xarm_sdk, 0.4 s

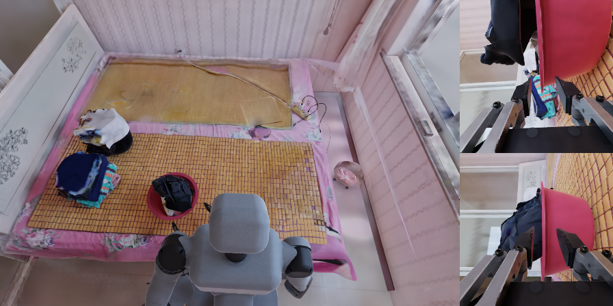R 362 181 125, 62 79 0, -1 0 -100, 33. L 238 349 124, 85 53 0, 0 0 -100, 32. Camera -181 12 1529, 55 3 -84, 5 -100 0
right.set_servo_cartesian([362.1, 180.6, 125.4, -90.2, 0.3, -38.2])
right.set_gripper_position(279)
left.set_servo_cartesian([238.0, 349.1, 124.2, -90.0, 0.1, -57.8])
left.set_gripper_position(268)

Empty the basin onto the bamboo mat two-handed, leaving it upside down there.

right.set_servo_cartesian([363.9, 197.3, 123.5, -90.2, 0.1, -38.2])
right.set_gripper_position(275)
left.set_servo_cartesian([238.0, 349.1, 124.7, -90.0, 0.2, -57.7])
left.set_gripper_position(273)
